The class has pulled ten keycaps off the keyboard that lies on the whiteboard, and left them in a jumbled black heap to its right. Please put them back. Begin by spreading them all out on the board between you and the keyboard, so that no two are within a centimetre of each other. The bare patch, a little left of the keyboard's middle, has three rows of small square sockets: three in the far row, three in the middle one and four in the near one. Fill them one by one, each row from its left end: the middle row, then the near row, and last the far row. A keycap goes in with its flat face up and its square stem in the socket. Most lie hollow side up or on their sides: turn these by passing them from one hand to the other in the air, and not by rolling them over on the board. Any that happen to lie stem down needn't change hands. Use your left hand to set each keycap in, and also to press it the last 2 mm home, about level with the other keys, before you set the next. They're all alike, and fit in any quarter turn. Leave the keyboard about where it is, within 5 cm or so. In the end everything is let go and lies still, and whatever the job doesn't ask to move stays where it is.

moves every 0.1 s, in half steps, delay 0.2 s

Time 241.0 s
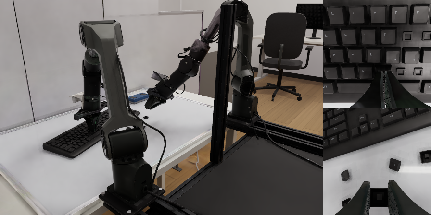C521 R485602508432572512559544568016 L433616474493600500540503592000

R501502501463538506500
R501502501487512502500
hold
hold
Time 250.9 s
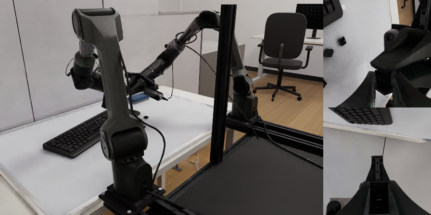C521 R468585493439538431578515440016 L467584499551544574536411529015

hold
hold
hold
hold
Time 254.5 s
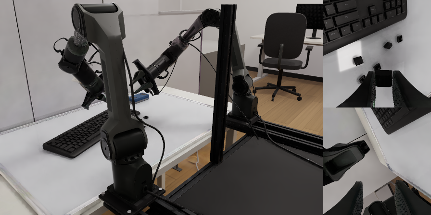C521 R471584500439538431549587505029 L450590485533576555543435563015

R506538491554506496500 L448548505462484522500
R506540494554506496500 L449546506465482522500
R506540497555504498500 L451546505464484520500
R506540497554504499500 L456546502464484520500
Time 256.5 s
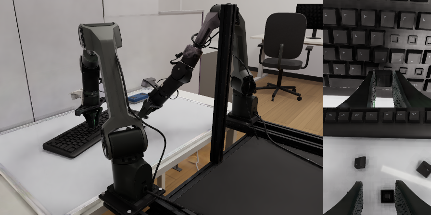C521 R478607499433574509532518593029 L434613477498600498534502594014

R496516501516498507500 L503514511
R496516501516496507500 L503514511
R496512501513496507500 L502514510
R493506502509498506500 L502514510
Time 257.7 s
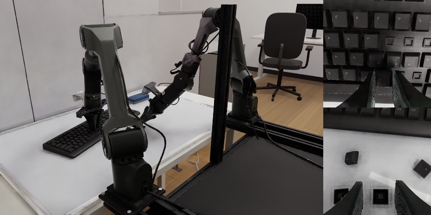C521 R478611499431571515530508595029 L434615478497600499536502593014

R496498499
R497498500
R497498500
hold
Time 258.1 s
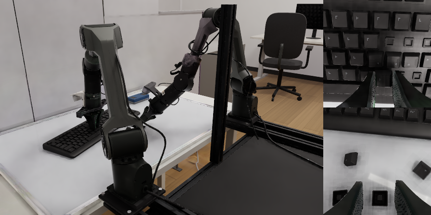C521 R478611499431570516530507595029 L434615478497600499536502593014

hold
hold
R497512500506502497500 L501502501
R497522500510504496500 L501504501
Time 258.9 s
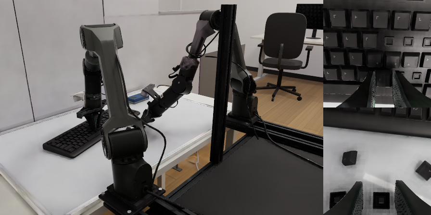C521 R477614499432571520530502595029 L434616478496600499536503593014

R500518500
R501512499
R501506499 L500502500
L501504499
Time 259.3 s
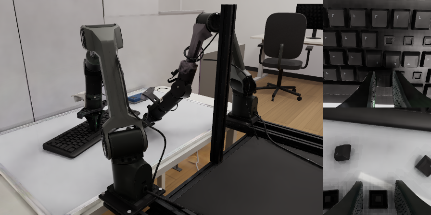C521 R477618500433571522532500595029 L435616478496600498536503593014

L501506499
L503506500
L503504500
L503504500499502501500
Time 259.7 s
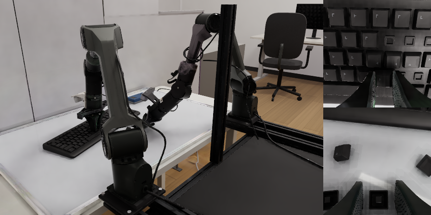C521 R477618500433571522532501595029 L435617478496600498536503593014

L503504500
hold
hold
hold
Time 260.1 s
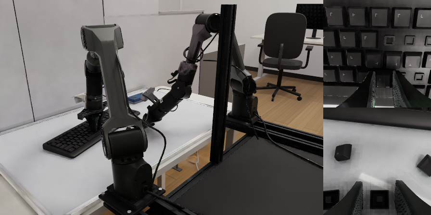C521 R477618500433571522532501595029 L435617478495600498537504593014

hold
R500500500500500497480 L501500499500500500514
R500500500500500497480 L500500500501500499507
R500500500500500497489
R500500500499500499494
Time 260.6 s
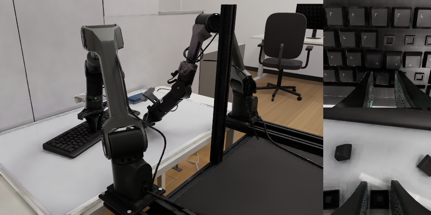C521 R477618500433571522532500595018 L435618478495600497537504593021

R500500500499500499494
R500500500499500499494
R501500499499500499504
R500472497 L500492500
R501450499 L500488500501500501500
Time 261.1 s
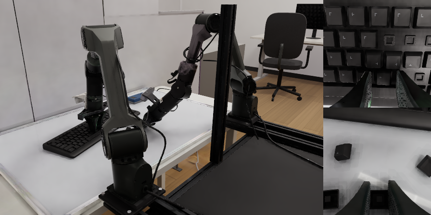C521 R477618500433571522531500595016 L435618478495600498537504593022

R499436501 L500484500
R494452503 L500484500
R496460501 L500486500
R497464500 L500488500
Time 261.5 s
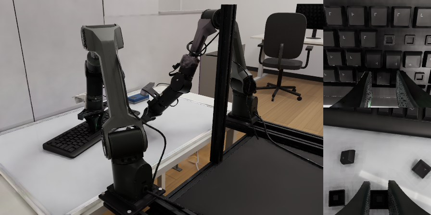C521 R477612499434572522531500595016 L435617478495600498537504593022

R497462500 L500490500
R497464500 L500488500
R497470500 L500488500
R497474500 L500490500
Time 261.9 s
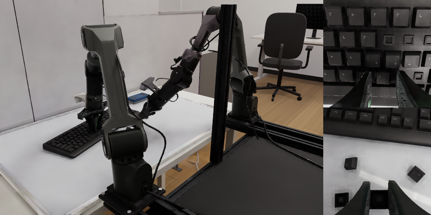C521 R477606500434572522532500595016 L435617478495600498537504593022

R496476499 L500494500
R496476499
R496476499
R497482500
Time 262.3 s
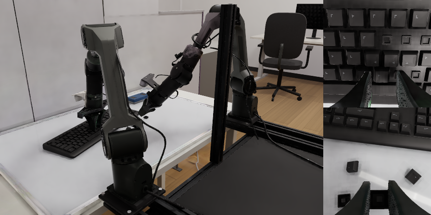C521 R477603500434572522532500595016 L435616478495600499537503593022

R497486500
R497490500
R496492499
R496492499
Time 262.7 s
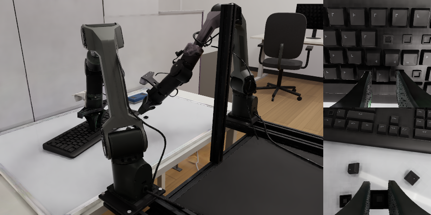C521 R477601500434572522532500595016 L435616478495600499537503593022

R496492499
R497494500
R499496501
hold
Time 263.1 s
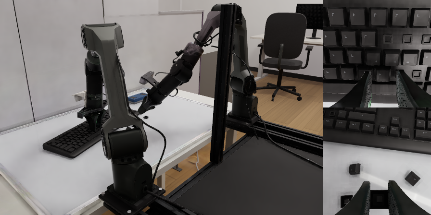C521 R477601499434572522531500595016 L435616478495600499537503593022

hold
R499498501469534512500 L501500501503500500478
R499498501438568521500 L501500501503500500478
R499498501414592528500 L501500501501500499492
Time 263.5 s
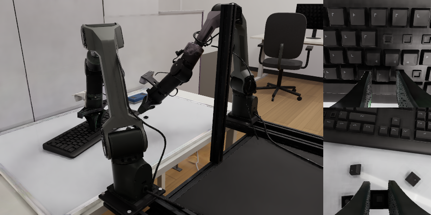C521 R477601499434572521533502594016 L435616478495600499537503593015

R500500503406600531500
R501502504403604531500
R501502504401604530500
R500502503435570521500
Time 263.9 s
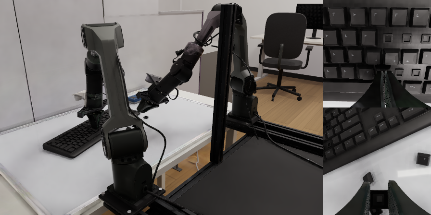C521 R478602498434571522568545559016 L435615478495600499537503593000

R500502503466538509500
R500502503489512503500
R501502504
R503502503
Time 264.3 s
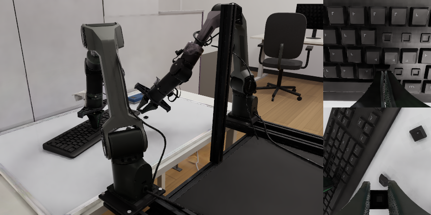C521 R479603497434572522575565512016 L435615478495600499537503593000

R503504503
R503502503
R503502503
R504502501
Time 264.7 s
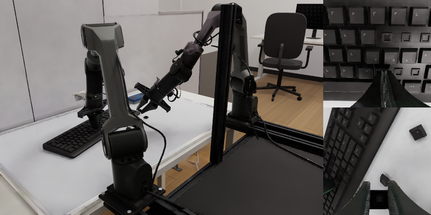C521 R479603497434572522575566511016 L435615478495600499537503593000

R503504500
R503504500
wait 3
L500506500
L499510501
L501520496496500499500
L501528490493500499500
L504534487491500497500
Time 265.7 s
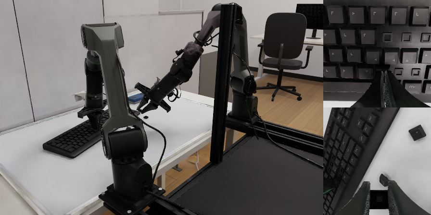C521 R479603497434572522575566511016 L435616478495600499537503593000

L503534486491500497500
L504532484491500497500
L504530487491500497500
L505530486491500497500
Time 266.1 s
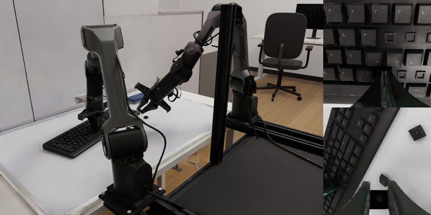C521 R479603497434572522575566511016 L435618478496600497537504593000

L503512494497500500500
L499498501501500501500
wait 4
R499494501486504500500 L501480501508504497527
R494488503470506499500 L503460503518506493527
R492482506458508501500 L509448506528510488518
R489476506453508502500 L510438513537510485500
R486472503452508504500 L516438518539510485500
R486470500452508504500 L520442519539510485500
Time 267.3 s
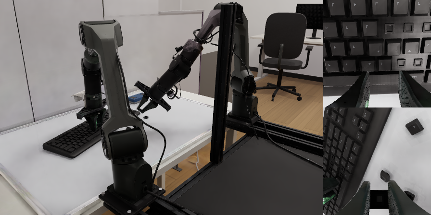C521 R479603497435575513576565499016 L437614477501600505540495591026

R483468500452508504500 L524444521539512485500
R480464500451508505500 L527446521541512484500
R479462502451506505500 L529446522542512485500
R480460500449504504500 L529446522542510485500
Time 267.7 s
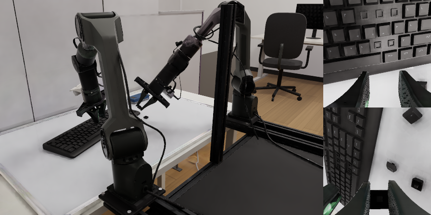C521 R478601497436577497576562479016 L441607479512596524544473586026

R482460502452502504500 L531446522541510487500
R482460502452502504500 L530446521541510487500
R480460500452500504500 L531444522541510487500
R480464500452500504500 L530444521541510487500
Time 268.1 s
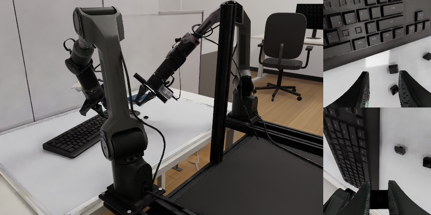C521 R476597497436573478574554460016 L447600482523587542544451575026

R480466500451498502500 L531444519541510487500
R480468500451498502500 L534444519542512485500
R479466502451498502500 L538444518541512484500
R479464502451496502500 L540444519541514484500
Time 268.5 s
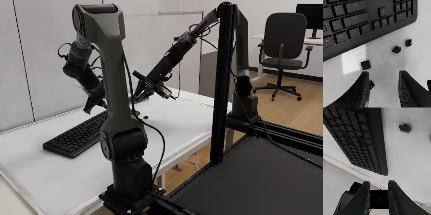C521 R475593496436566460575542449016 L452594486532575558543434562026

R477464500451494502500 L540444519541512484500
R480466500455494504500 L537448519539512485500
R483470500463494503500 L530456515531510488500
R480476497475496503500 L524466518524508493500
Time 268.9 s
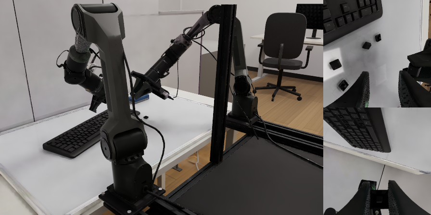C521 R473589495438554443577527442016 L458587489541559570539420545026

R479480496480498503500 L521476518517506494500
R479482493485498504500 L520484517514506494500
R480482495485500504500 L521488515511506494500
R479482496486500503500 L526488517510506493500
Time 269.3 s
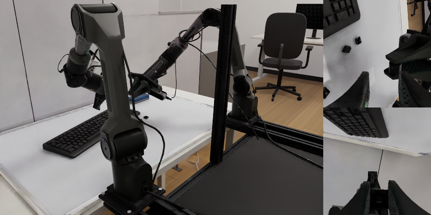C521 R471587494440546434579519441016 L460583492544549575537414535026

R479482496486500503500 L526488517510506493500
R480484497487500504500 L524488515510506493500
R484484496490500504500 L520490511508506494500
R487484499493500504500 L516490507507506496500
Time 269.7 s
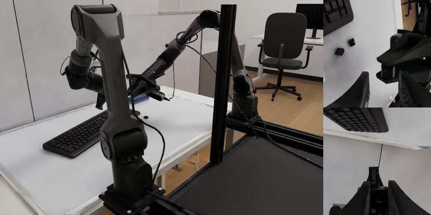C521 R469587493441542431579516441016 L462583494546546576535412532026

R489484500496500504500 L514490505506506497500
R490484502496502504500 L513490504506506497500
R492486500496502504500 L513490504504504499500
R493488499 L513490504504504499500
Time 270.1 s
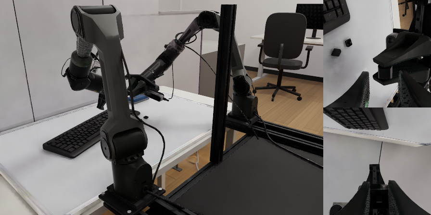C521 R469587493441541430580515441016 L463583495546544577535411530026

R494492500 L510490504
R497496500 L506492503
L501494501
hold
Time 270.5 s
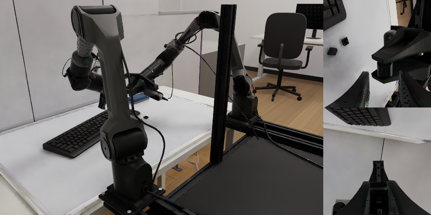C521 R468585493440539430579515440016 L464582495548543576535411529026

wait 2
L502500507500502500500
L506504511
L507506515500504500500
L507508515
L504508515500504500500
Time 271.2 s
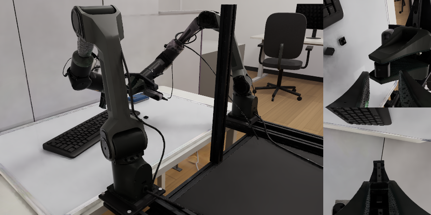C521 R468585493440539430579515440016 L465582496549543576535410528026

L504508515500504500500
L503506511
L502504507
L500502503
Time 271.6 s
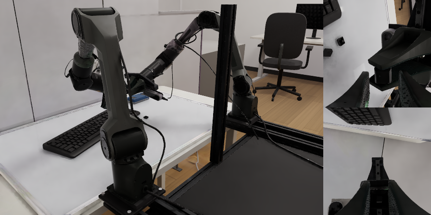C521 R468585493440539430579515440016 L467583498551543575535410527026

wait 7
L501500501
L503502503
hold
hold
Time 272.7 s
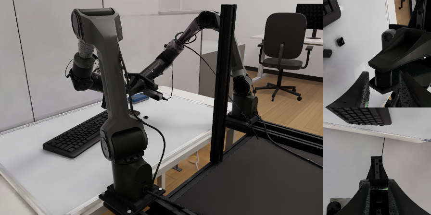C521 R468585493440539430579515440016 L467584499551543574535410527026

hold
hold
L499500501500500500482
L499500501500500500482
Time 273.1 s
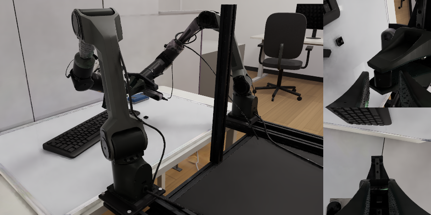C521 R468585493440539430579515440016 L467584499552542574535410527026

L499500501500500500491
L500498500500502500494
L500498500500502500494
L500498500500502500494
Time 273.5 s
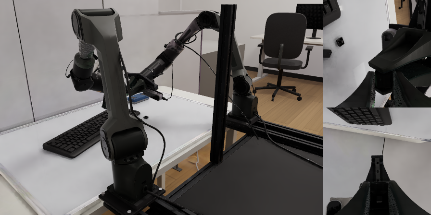C521 R467585493440539430579515440016 L467584499552542574535410527015

hold
hold
hold
hold
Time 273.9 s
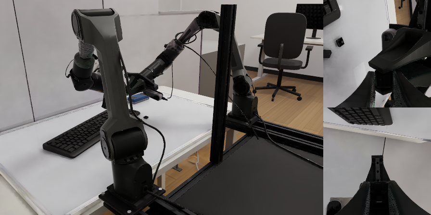C521 R467585493439539431578515440016 L467584499552543574535410527015

R500500500500498500514
R500500500500500500508
hold
hold
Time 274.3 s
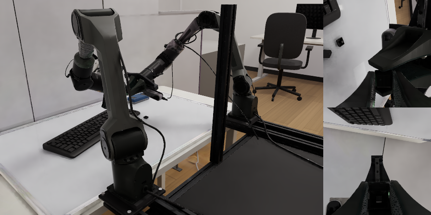C521 R467585493439539430578515440022 L467584499552542574535410527015

L499504499
L499504499
L499504499
R507496510 L493498490
R513492515 L487494482
R517490517 L488492478
R519488518 L488488478
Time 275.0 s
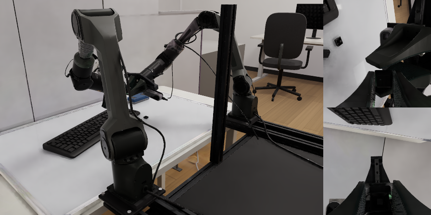C521 R468585493439539430579515440024 L467583499553542574536410526015

R519488515 L493488479
R517488514 L494488480
R516488512 L494488480
R516488512 L494490480
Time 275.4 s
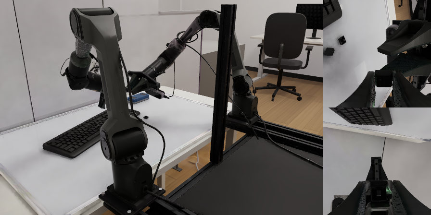C521 R470584496439539431578515440024 L465582496552543574536410526015

R514490508 L497492486
R510492504 L498494490
R507494501 L501496493
R506494500 L503496494
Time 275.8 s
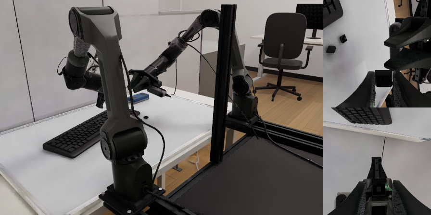C521 R471583498439539430579515440024 L464581494553543574536410526015

R506494500 L503496494
R506494500 L503496494
R504496501 L501496496
hold
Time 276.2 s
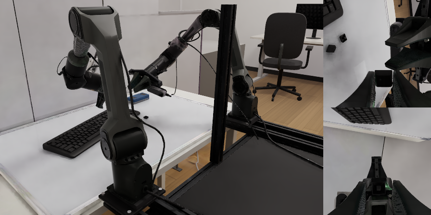C521 R471582498439538430579515440024 L464581494553543574536410526015

hold
hold
hold
R500500500500500500507 L486502489490496504490
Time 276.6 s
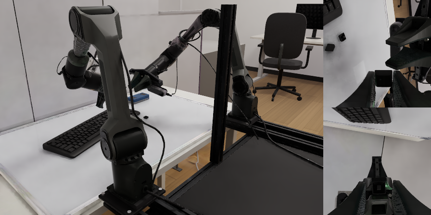C521 R472582498439538430579515440024 L464581494553542574535410526015

R500500500500500500507 L470504476482492507490
R500500500529482534500 L457516478471488513504
R500500500558466564500 L452528487466486517500
R500500500579452591500 L449536498466484520490
R500500500588448599500 L449538504465484522490
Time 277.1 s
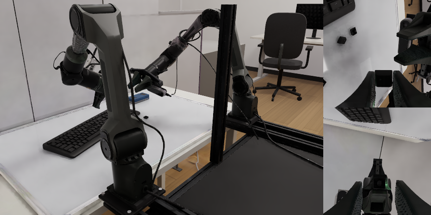C521 R472582498440538430580525445030 L461582489550551570537415537015

R500500500591448602500 L453538508465484522504
R500502500591448602500 L456538508465484522500
R500512494577464567500 L458542509465484519490
R500520489564482532500 L456546511465484519490
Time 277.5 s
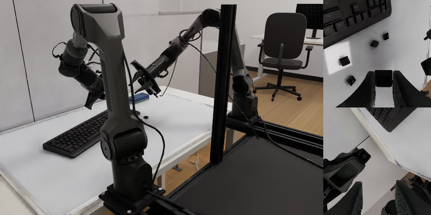C521 R471584500439538430560580492030 L453588487538569561542428555015

R500530486554498508500 L456546511465484519504
R500534480552502501500 L456544511465486522500
R500536483552502501500 L453544511465486522490
R501536484552502501500 L455544512466486520490
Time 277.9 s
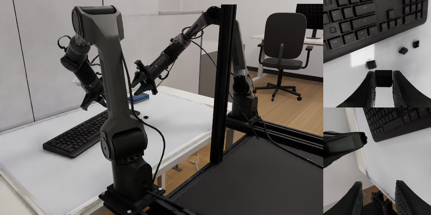C521 R471586500439549438542587527030 L448595486529584547543445572015

R500536486552500501500 L458544512466484520504
R500536486552500503500 L462544508465486519500
R500534486552500503500 L466544506465486519490
R501532487551498505500 L466544506465488519490
